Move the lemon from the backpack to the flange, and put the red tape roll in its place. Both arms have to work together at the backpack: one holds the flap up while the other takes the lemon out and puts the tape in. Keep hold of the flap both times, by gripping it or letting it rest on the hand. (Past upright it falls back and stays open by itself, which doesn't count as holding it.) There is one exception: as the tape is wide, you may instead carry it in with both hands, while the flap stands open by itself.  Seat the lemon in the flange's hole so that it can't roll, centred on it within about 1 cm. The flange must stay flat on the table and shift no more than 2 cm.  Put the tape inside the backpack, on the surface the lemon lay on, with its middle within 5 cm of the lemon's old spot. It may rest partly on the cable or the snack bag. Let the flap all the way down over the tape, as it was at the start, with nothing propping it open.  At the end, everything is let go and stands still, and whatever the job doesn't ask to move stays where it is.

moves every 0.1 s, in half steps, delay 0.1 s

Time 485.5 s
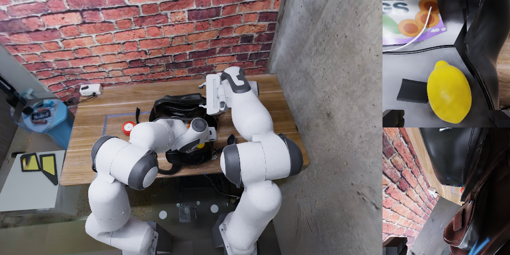C559 R506714430412542521501547412079e548639312 L506771394501598520599496514078e449648315

hold
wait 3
L495512491494506501500
L488528482488510503500
L488542482486512502500
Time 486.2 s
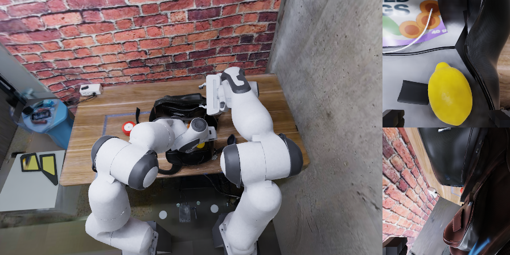C559 R506715430412542521501546411079e548639312 L506771394501598520599496514078e449648316

L490554483482512502500
L491554487480508500500
L495550491480506500500
L496536500484502498500
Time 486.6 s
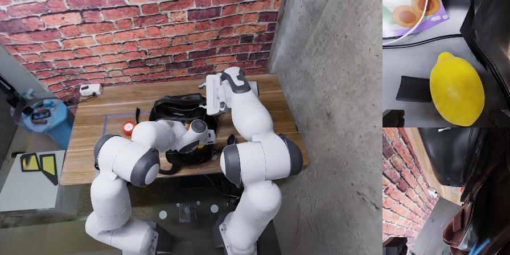C559 R506715430412542521501546411079e548639312 L505778391500599515600499509078e449650319

L498522504486498498500
L496512504488494499500
L496508504488494499500
L494506503488492499500
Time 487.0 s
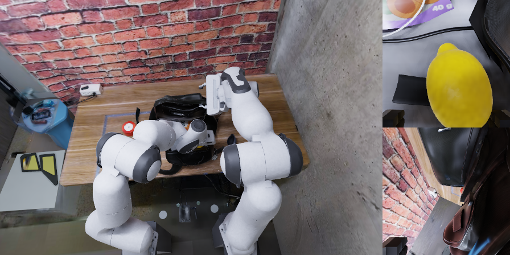C559 R506715430412542521501546411079e548639312 L504780392499599512599500511078e450652321

L494508503488492499500
L494508503488490497500
L496510504488490497500
L498512504486488498500
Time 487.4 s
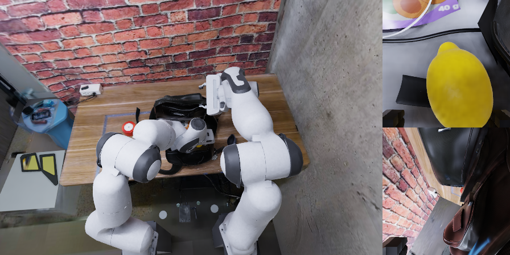C559 R506715430412542521501546411079e548639312 L503781393498599510599501515078e449652322

L497512506486488498500
L499512506486488498500
L501510506486486498500
L502510504488490497500
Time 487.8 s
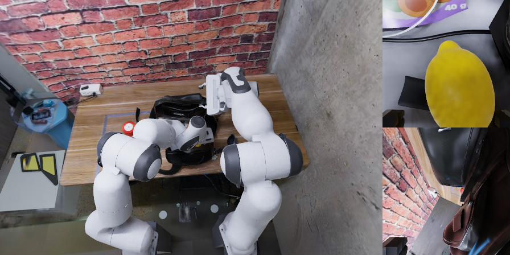C559 R506715430412542521501546411079e548639312 L502781394497600507598502519078e450653323

L504508500490492497500
L504506498492494497500
L504506496492494497500
L504504496492494497500
